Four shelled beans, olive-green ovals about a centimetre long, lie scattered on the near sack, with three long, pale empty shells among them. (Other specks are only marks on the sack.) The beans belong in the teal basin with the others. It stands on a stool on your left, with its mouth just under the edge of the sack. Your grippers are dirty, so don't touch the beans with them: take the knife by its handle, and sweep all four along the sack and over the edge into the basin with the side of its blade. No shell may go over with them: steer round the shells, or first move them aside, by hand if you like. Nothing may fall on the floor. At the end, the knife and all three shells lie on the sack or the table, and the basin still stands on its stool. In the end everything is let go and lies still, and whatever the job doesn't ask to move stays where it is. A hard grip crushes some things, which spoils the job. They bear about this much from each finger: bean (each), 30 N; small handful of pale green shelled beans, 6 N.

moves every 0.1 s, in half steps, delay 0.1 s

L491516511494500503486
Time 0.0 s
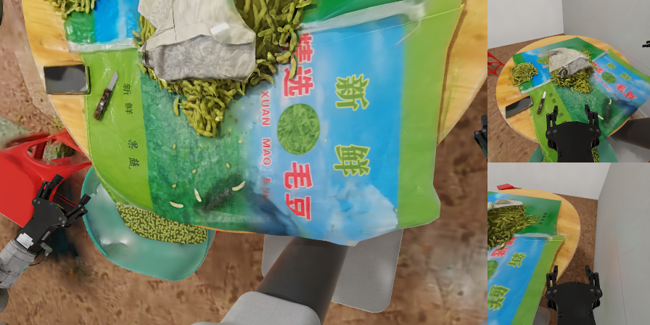C615 R539677235483557581597497523071e527671114 L347650194536558573590500456070e345616070

L481532524487502508486
L471554539478504511491e441510565
L464568548472506514500e430514586
L462568558472506514500
L458572557472506516500
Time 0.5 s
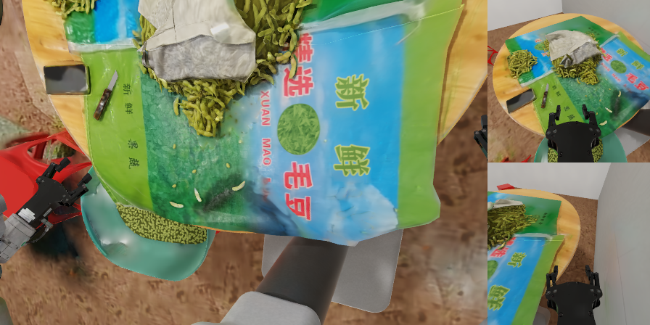C615 R539677235483557581597497523071e527671114 L340662202531573561589500455057e334616084

L455580551469506518500
L454582544467506518500e457492613
L450584542465506518481e467494617
L451578548470506516481
L448582544469506518488
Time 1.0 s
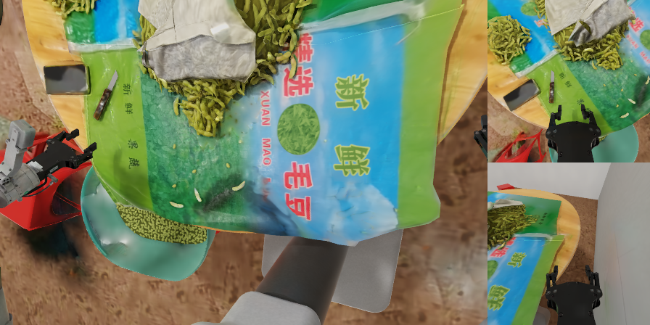C615 R539677235483557581597497523071e527671114 L327683213520591536587501450046e322612112

L445586535467504518500
L446586529467504518500
L448582526469506518500
L459566517476504513500
L468550510481502510500e533482591
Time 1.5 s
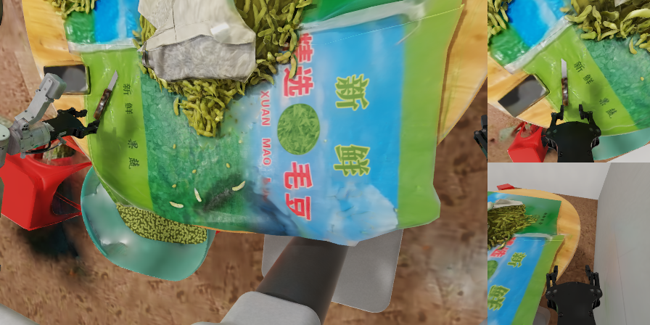C615 R539677235483557581597497523071e527671114 L314703222507599511585500447039e323606142

L482526502489502507500e521482553
L484502502497502508500
L496498503
hold
hold
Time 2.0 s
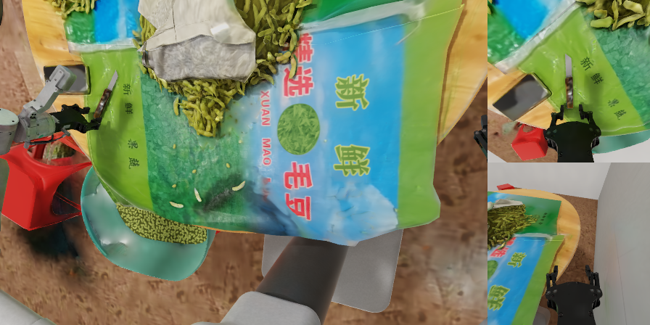C615 R539677235483557581597497523071e527671114 L311708223503600504584499446039e327604153

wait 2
L499512504500498500495
L497526506500496500495
L498528502
L498522500
L500514500e510490517
L500510500e510486517
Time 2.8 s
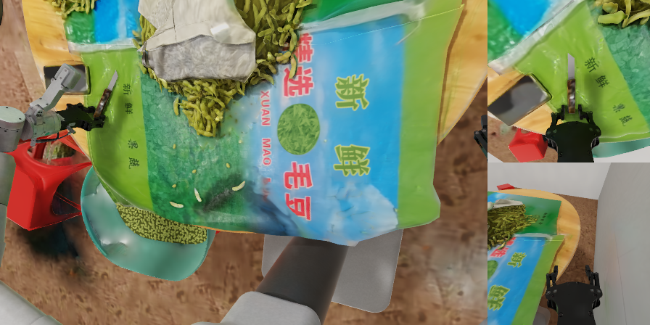C615 R539677235483557581597497523071e527671114 L310713223504600504585499448034e328606156

L496504499500502502492
L496506497500500502492
L498504498500500502469
L501502496498500500473
L503502496498500500482e505492509
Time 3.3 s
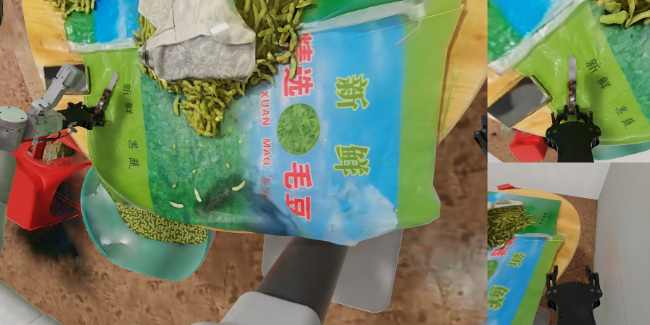C615 R539677235483557581597497523071e527671114 L310714224503600505585500448019e329604158

L501502496498500500482e505492507
L501502496498500500482
L500500498
hold
L506486497504508503490
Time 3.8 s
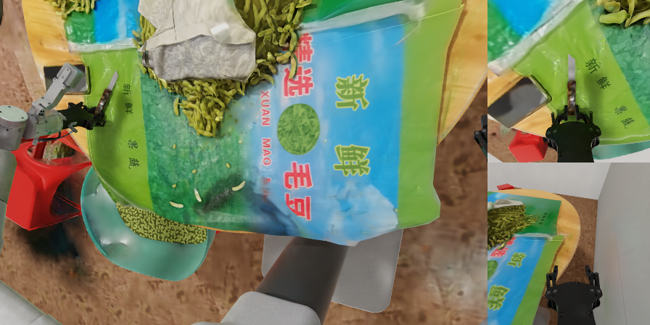C615 R539677235483557581597497523071e527671114 L310714224503600504585500448019e329603157

L511470493507516505490
L525458497511522506490
L534454502515528506490
L538466505518530504490
L534478504518530504490
